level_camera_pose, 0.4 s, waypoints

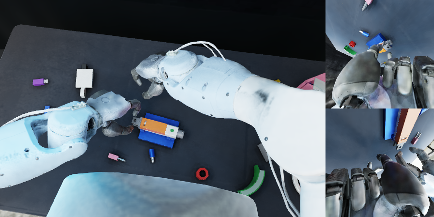R -60 713 314, -20 97 -12, 33 -5 -94, 29, tips -53 -74 198, -50 -109 198, -27 -76 98, -7 -80 92, 11 -87 83. L -88 702 210, 27 96 -4, 21 -2 98, 29, tips -48 77 197, -47 115 197, -22 76 100, -3 78 94, 16 85 83. Camera 773, 0 94 33, 100 0 0
R485678328480597488533495406029t500500500i500500500m500500500r500500500l500500500 L478676302527596496521498598029t500500500i500500500m500500500r500500500l500500500

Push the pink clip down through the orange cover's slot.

R485678328480597488532495406031 L465675286525597493528500596031
